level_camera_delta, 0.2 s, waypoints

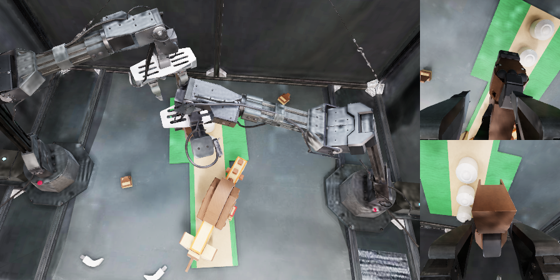R -45 675 384, -8 97 22, -97 -2 -26, 40. L -98 615 438, 0 100 0, 90 0 44, 46. Camera 867, 1 90 44, 100 -1 0

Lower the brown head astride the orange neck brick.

R550466471491525500460 L501499500500500500501
